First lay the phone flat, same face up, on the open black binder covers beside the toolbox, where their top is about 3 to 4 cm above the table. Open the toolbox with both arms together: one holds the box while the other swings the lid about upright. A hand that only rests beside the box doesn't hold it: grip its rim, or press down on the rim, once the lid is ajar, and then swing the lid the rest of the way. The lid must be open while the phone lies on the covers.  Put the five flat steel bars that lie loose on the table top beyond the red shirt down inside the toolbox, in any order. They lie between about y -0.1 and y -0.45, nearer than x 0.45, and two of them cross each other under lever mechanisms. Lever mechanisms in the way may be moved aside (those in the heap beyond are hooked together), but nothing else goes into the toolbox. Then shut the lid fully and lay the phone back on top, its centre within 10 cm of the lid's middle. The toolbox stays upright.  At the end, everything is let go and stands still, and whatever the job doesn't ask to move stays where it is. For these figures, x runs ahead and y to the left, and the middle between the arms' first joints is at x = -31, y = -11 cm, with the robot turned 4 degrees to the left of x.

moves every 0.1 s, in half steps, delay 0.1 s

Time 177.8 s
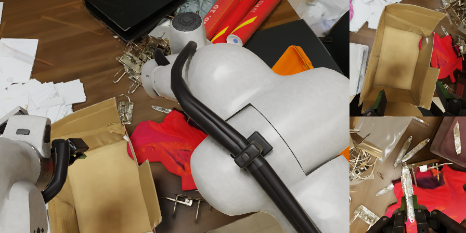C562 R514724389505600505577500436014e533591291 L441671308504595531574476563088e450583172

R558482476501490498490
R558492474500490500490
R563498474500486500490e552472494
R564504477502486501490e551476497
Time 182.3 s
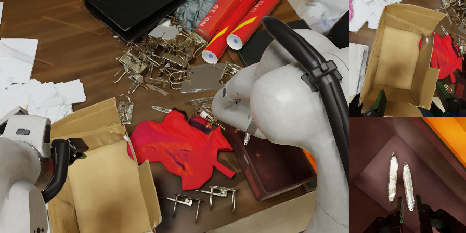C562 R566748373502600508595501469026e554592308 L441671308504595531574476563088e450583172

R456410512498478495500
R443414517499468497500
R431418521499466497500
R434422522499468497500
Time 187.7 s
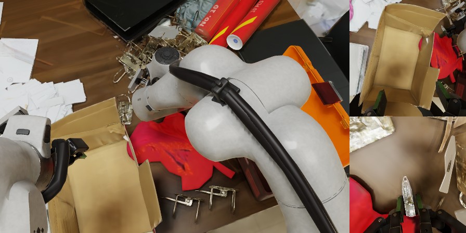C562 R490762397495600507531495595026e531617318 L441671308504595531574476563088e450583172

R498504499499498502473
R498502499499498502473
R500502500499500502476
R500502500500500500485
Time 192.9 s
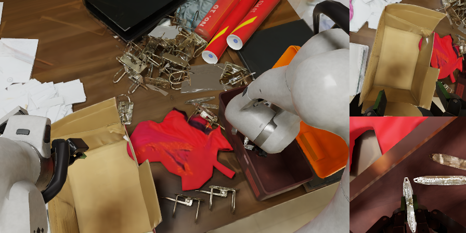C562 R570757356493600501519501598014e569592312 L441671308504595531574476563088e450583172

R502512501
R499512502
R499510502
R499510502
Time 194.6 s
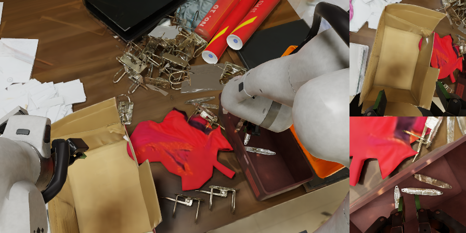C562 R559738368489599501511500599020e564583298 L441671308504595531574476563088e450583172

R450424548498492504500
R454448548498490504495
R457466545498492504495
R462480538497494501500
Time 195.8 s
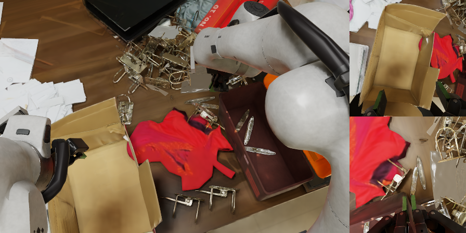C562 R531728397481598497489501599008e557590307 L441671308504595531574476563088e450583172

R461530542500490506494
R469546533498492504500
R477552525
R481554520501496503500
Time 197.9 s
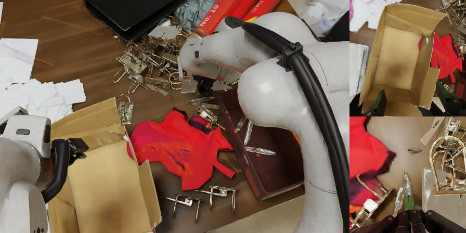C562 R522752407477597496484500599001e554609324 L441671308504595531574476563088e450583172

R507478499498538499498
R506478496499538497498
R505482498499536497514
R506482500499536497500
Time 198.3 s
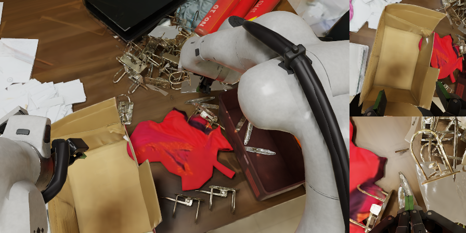C562 R523748408477597501511502599002e553606321 L441671308504595531574476563088e450583172

R509480499498536499500
R507480499498536499494
R507480499498536499493
R507482499499536497495
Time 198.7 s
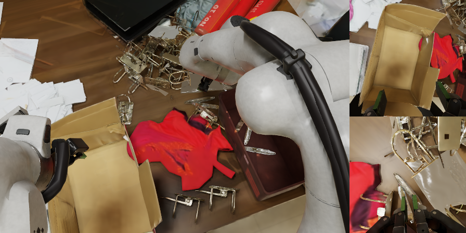C562 R525744408478597506538503592010e551603318 L441671308504595531574476563088e450583172

R505480498499536497500
R506480496498536499500
R507480499498536499500
R509480499499538497500
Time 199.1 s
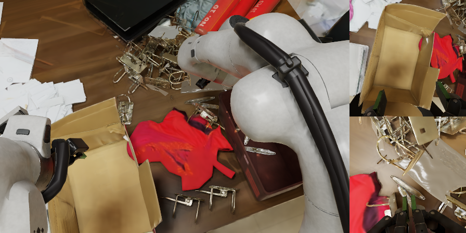C562 R526740409481598510562504578008e548600315 L441671308504595531574476563088e450583172

R505480498499538497505
R503480497498536499505
R509482499498536499506
R511482500498536499500
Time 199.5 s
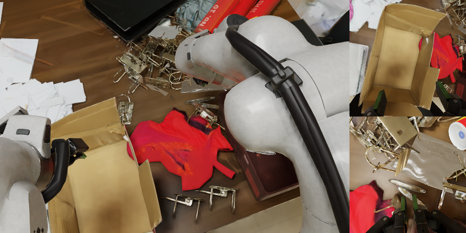C562 R527736409485598514582505557014e545598311 L441671308504595531574476563088e450583172

R506484496499536497500
R503484497499536497500
R507486499499536497500e489494485
R509486499498536499500e490494487
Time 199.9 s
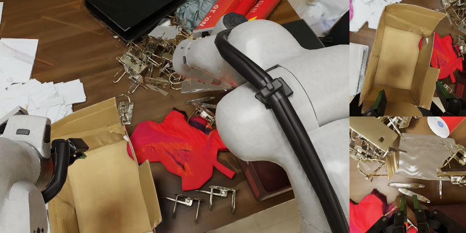C562 R528733409489598517594505532015e542597308 L441671308504595531574476563088e450583172

R510488498498538499505
R503490497498538499505
R502492496497536497506
R507494499497536497500
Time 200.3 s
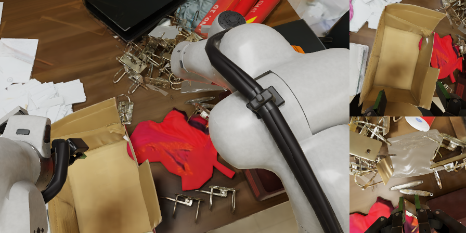C562 R529731409494598518600505504020e539597305 L441671308504595531574476563088e450583172

R508494501496536498500
R504496500498536499500
R506498500499536497500
R504500500499536497500
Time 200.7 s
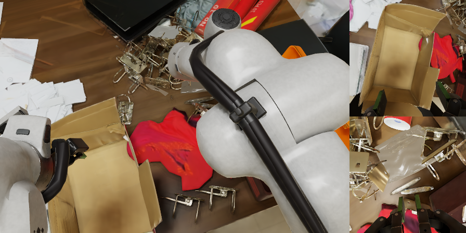C562 R531730409499598518597505477022e534598303 L441671308504595531574476563088e450583172

R504502500496538498500
R506504502496538498500
R506512502498536499500
R503518499498536499500e481520503
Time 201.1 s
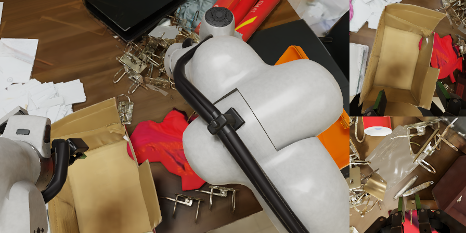C562 R531731409505599515587504450022e529601302 L441671308504595531574476563088e450583172

R503524499498536499500
R502524501497536497500
R501532503497538497500
R499536502498538499500
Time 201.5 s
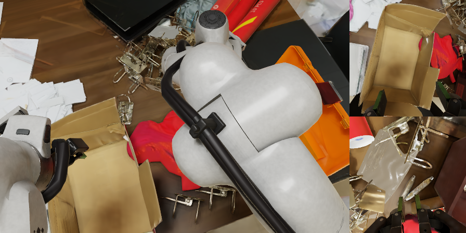C562 R532736409509599512569502428022e525606303 L441671308504595531574476563088e450583172

R499538502498536499500
R502536501498536499500
R499520502498520499500
R499516502498518499500
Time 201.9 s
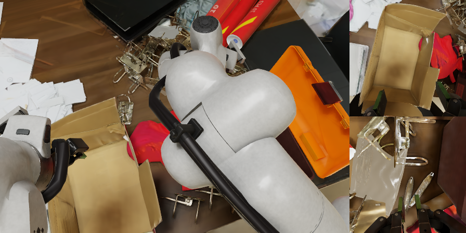C562 R532744409513599508549501413022e520614305 L441671308504595531574476563088e450583172

R500516500499524502500
R502524501498522499500
R500516500501512498500
R497508501500510500500
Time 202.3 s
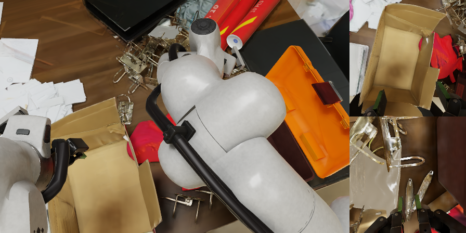C562 R532748409514599506536501407022e518618307 L441671308504595531574476563088e450583172

R497508501500512500500e504504506
R502514501498514499500
R501516503498514499500
R500512500498512499500
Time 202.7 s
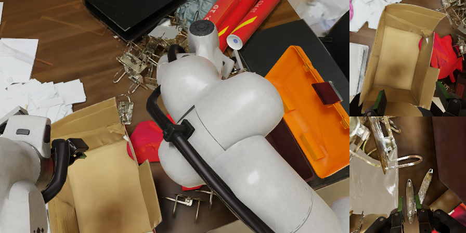C562 R532751409514599504527500404022e518620308 L441671308504595531574476563088e450583172

R498508499500510500500
hold
hold
hold
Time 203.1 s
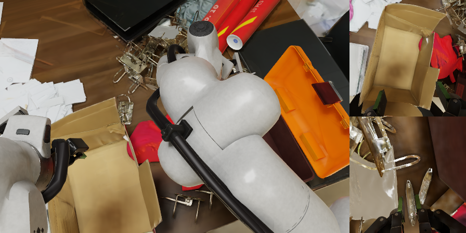C562 R532752409514599503522500402022e518622309 L441671308504595531574476563088e450583172

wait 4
R501516498500504500500
R503530497500506500500
R501526498
R498520504
R497516503
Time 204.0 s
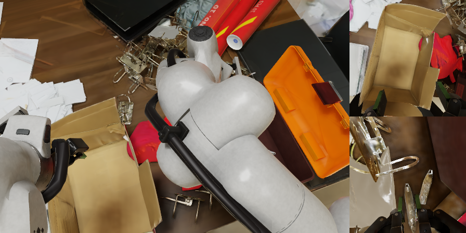C562 R532757408515599503519500402022e517625310 L441671308504595531574476563088e450583172

R499522502
R500520504
R498516504
R499512502
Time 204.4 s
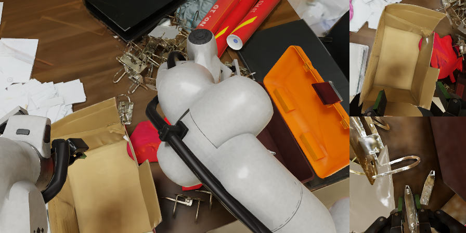C562 R532760408515599503519500402022e517627311 L441671308504595531574476563088e450583172

R499512502
R497512501
R497510503
R499508502
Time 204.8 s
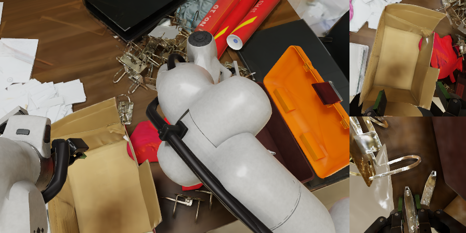C562 R532762408515599503519500402022e517628311 L441671308504595531574476563088e450583172

R499504502500500500477
R499504502500500500477
R499504502500500500480
R499504502500500500486
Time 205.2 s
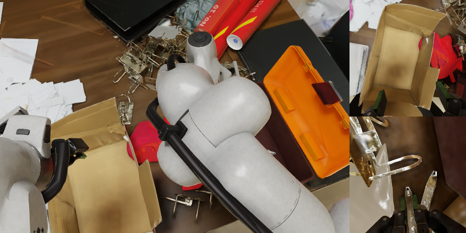C562 R532763408515599503519500402014e517628311 L441671308504595531574476563088e450583172

R499504502500500500486
R499504502500500500486
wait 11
R500490500
R500476500
R500430500
R502390496
R504374484
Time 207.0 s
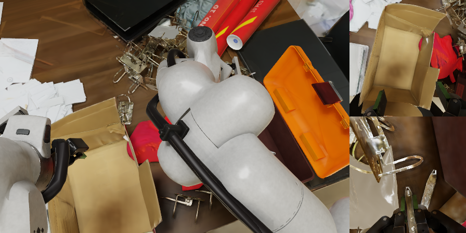C562 R532754409515599504519501402014e518624309 L441671308504595531574476563088e450583172

R512386477
R526402459498490499490
R534406445498480499490e541404443
R544418430499476502490e554398438
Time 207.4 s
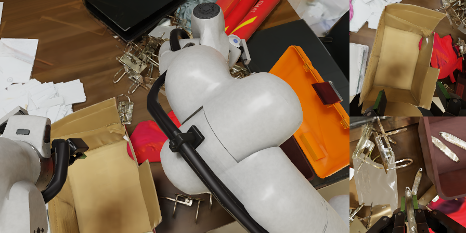C562 R535732405515599504524500403014e522607300 L441671308504595531574476563088e450583172

R550428428500476500490
R546452430500478500490
R537466437500480500490
R536476446500484500490
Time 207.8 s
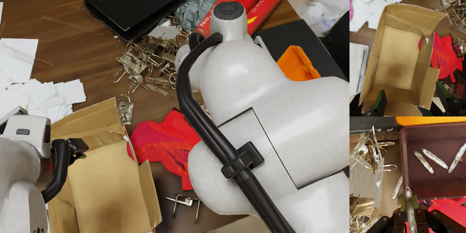C562 R544718391514599506541500409014e532590288 L441671308504595531574476563088e450583172

R541484443500478500490
R539494438500472500490
R532502444499476502490
R533510447499478502490e569468481
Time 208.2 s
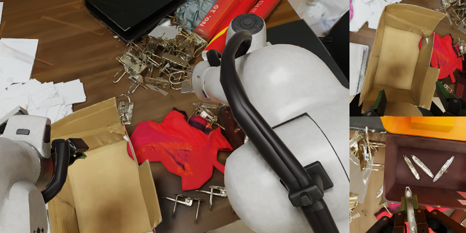C562 R552716381513599508556500417014e543582281 L441671308504595531574476563088e450583172

R536516446499474502490e569472485
R535520441499476502490
R533522442499476502490
R532522444500474500490
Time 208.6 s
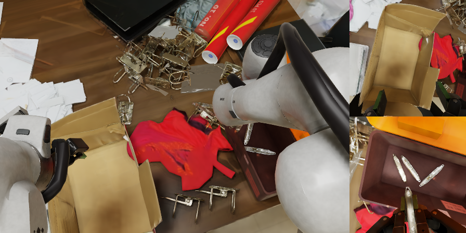C562 R560719370511599510570500428014e555577278 L441671308504595531574476563088e450583172

R534526440499476502490
R535526441499476502490
R535526443499474502490
R533526442499474502490
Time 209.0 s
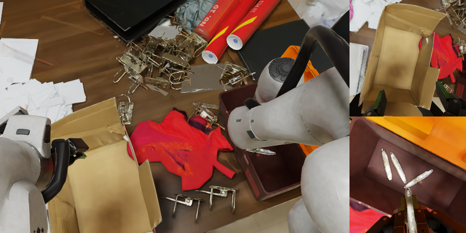C562 R568723360509599512582499443014e560575275 L441671308504595531574476563088e450583172

R533534442499474502490
R531538446499472502490
R524536452498476504490
R521542459497484503490
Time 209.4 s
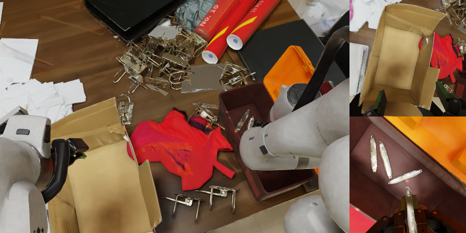C562 R575729349507599514592499460014e565574276 L441671308504595531574476563088e450583172

R508534480497492501490
R511552474500492500490e516520570
R511564468499490502490e519526586
R508588466498492504490e511546626
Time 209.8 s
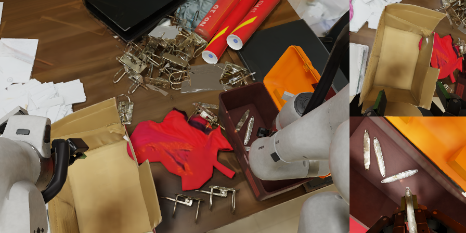C562 R578732347507599514593499464014e568575280 L441671308504595531574476563088e450583172

R500614463498492506490e506566658
R490630461496494509490e505584680
R475626455493496512490e514580668
R461630453492496518490e524586662
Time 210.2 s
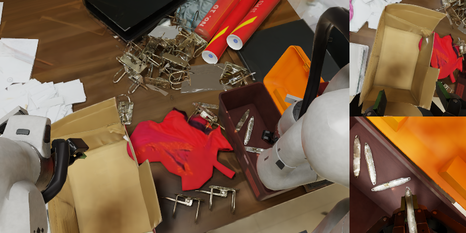C562 R584738348513598517594494466014e564579290 L441671308504595531574476563088e450583172

R456618460492498518490e530584642
R460596472495500517490e528576616
R471566486497500512490e519558579
R489530500
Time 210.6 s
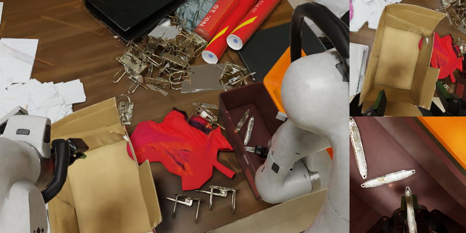C562 R580755342505599513595499467014e565591310 L441671308504595531574476563088e450583172

R497506503
R497510497
R502514496
R500514500
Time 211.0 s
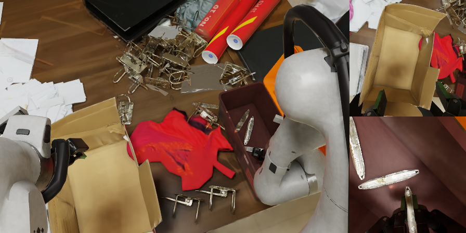C562 R579759342505599513595500468014e565595315 L441671308504595531574476563088e450583172

R500510500
R500504500502500501514
R500500500500500500512
R499498497500500500512
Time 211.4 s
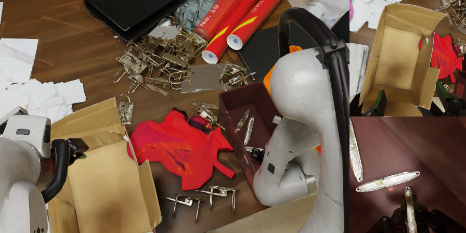C562 R579761343505599514595500468017e564598318 L441671308504595531574476563088e450583172

R499498497500500500505
hold
hold
hold
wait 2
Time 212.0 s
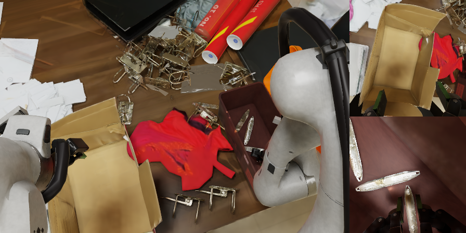C562 R579761342505599514595500468026e565597317 L441671308504595531574476563088e450583172

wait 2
R499456502
R496410505
R478392521497488503500
R463408537494476504500
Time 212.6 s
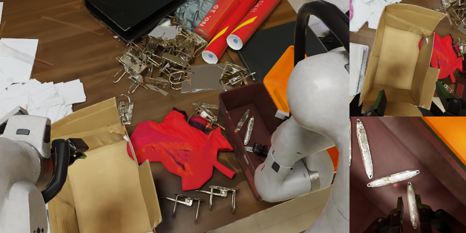C562 R577749344504599515595501470026e568588306 L441671308504595531574476563088e450583172

R461430557494474504495
R458434558495474507495
R440434566496470509494e506480448
R428422580494464508500e487482449
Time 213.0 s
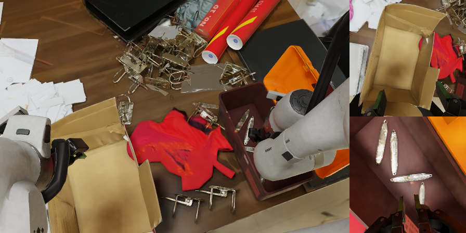C562 R570737352499599513599503484021e576578289 L441671308504595531574476563088e450583172

R423422585494458510495e485486463
R424438579493458512500e492496488
R451468549494474510500
R470492540495478507500
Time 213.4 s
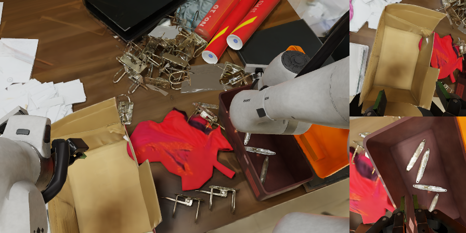C562 R557725366491599508599509508015e574576284 L441671308504595531574476563088e450583172

R464496544497472507500
R465492542497480507500
R472494540496480505494
R465498542496474505494
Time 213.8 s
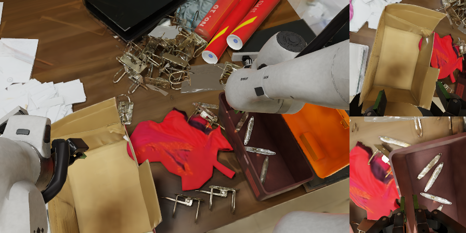C562 R551723374485599504596513525015e577578290 L441671308504595531574476563088e450583172

R465500542496480505495
R471500544495478507500
R467498547498472506500
R467496543496480505500
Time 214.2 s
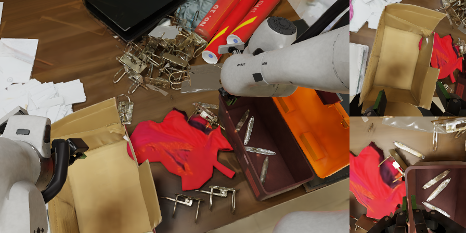C562 R543723383481598499589518542009e581582298 L441671308504595531574476563088e450583172

R470500542496480505494
R467502547496472505494
R469500543496480505495
R474508541496478505500
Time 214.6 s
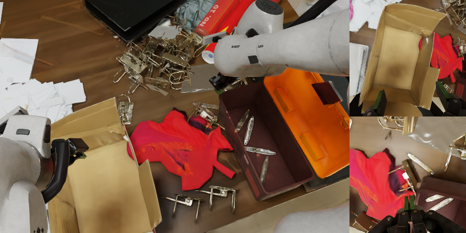C562 R535722392477597492579523557003e583588307 L441671308504595531574476563088e450583172

R475516539498470506500
R466538544495476507500
R476556542497486503490
R489544526500492500496
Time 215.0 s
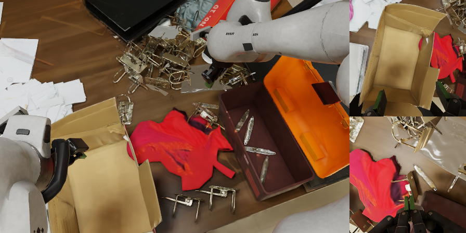C562 R528727399475596486567528569003e585597317 L441671308504595531574476563088e450583172

R494544515
R505552509
R506568507
R502544510
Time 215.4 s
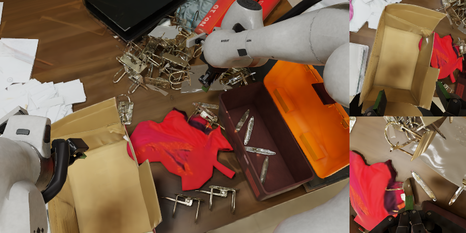C562 R527738401475596485565528571000e585605323 L441671308504595531574476563088e450583172

R503526508
R505524504
R506536502
R504532506
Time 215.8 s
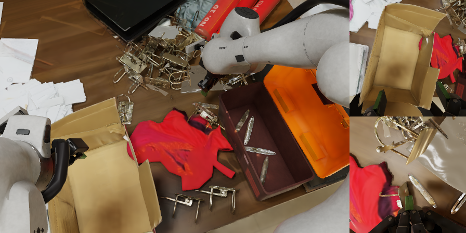C562 R526745401475596485565528571000e584609326 L441671308504595531574476563088e450583172

R504520506e490512509
R503516503e489508506
R502516505
R505516504
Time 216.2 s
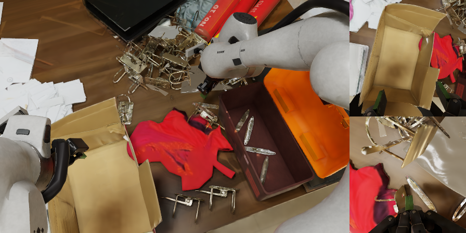C562 R526749402475596485565528571000e583611328 L441671308504595531574476563088e450583172

R507518505
R503516503
R502510505
R504504506
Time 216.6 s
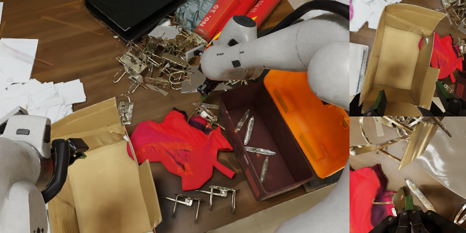C562 R526751402475596485565528571000e583613329 L441671308504595531574476563088e450583172

R505502504
R506504502
R506504502
R504502502
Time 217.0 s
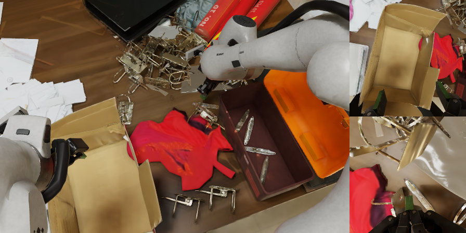C562 R527751402475596485565528571000e583613329 L441671308504595531574476563088e450583172

hold
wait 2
R499516502
R501530503500502500500
R500526504
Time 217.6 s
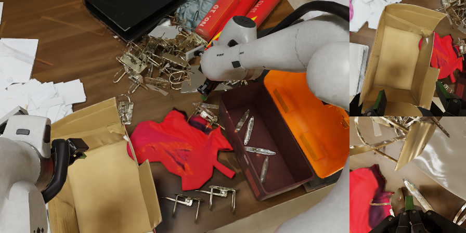C562 R527753402475596485565528571000e583614330 L441671308504595531574476563088e450583172

R499520502
R499514502
R500522500
R501520503
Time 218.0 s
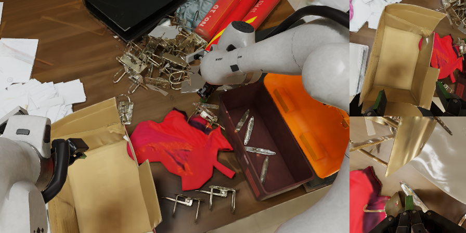C562 R527758402475596485566528570000e583617332 L441671308504595531574476563088e450583172

R501514503
R499510502
R499512502
R499512502
